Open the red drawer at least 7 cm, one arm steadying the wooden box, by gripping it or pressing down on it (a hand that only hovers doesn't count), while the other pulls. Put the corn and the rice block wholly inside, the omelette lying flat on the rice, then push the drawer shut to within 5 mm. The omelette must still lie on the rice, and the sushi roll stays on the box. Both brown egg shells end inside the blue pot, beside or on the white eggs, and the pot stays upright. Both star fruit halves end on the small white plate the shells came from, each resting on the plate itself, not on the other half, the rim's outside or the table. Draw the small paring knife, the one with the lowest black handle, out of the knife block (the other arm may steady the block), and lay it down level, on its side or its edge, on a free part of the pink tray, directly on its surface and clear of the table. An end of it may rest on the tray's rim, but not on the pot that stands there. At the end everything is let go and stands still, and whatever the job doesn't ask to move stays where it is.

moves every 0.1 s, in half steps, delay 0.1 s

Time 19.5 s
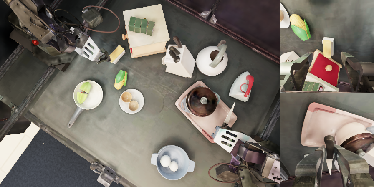C580 R569661247499596529408487538016 L463663316546588514429527565062

R526576485481486479490
R523572489483490482490
R518568492487494486490
R517560493491498489490
R517548493492498491490
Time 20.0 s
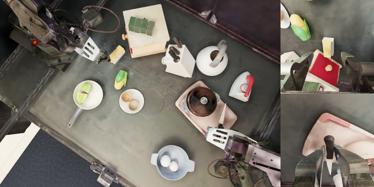C580 R571672246505598521404499528016 L463663316546588514429527565062

R517542493493500492490
R516538495494502494490
R518538494494502494490
R519536493494504494490
R518532492493504492490
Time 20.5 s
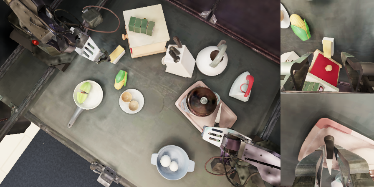C580 R570677247505598521403500526016 L463663316546588514429527565062

R513526495495504496490
R509520495497502499490
R507516496
R514516492
R518518492495504496490
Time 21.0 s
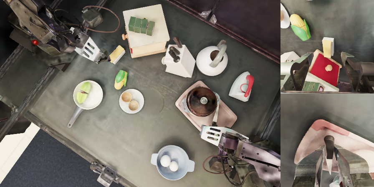C580 R568679248503598521403498525016 L463663316546588514429527565062

R517516490495504496490
R520518491494504494490
R519518489494504494490
R516514491497504495490
R510508494
